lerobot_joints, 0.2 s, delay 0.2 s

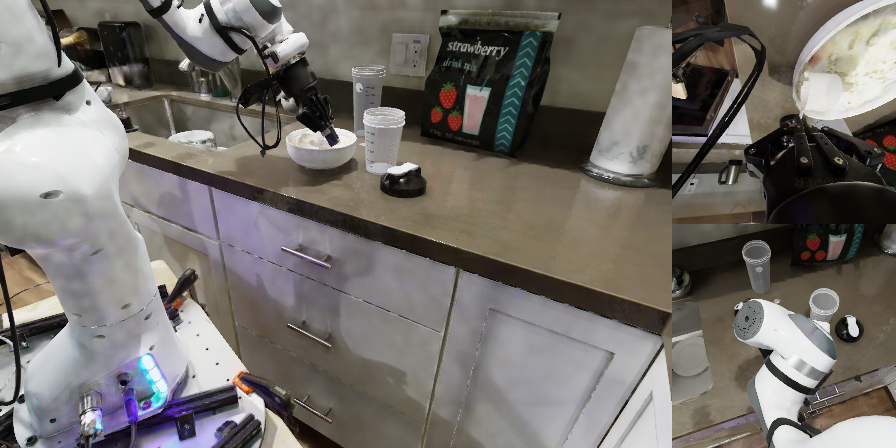R joints -22 -14 48 -139 -30 130 106, 475 113 93, 29 -47 -84, 87 50 2, 3. Camera -23 -498 352, 55 66 -51, 77 -64 0
{"j1.pos": -22.4, "j2.pos": -14.4, "j3.pos": 47.7, "j4.pos": -139.4, "j5.pos": -30.2, "j6.pos": 130.5, "j7.pos": 106.3, "grip.pos": 3}

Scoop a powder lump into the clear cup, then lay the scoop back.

{"j1.pos": -21.5, "j2.pos": -17.4, "j3.pos": 46.5, "j4.pos": -141.5, "j5.pos": -29.4, "j6.pos": 131.4, "j7.pos": 104.9, "grip.pos": 0}
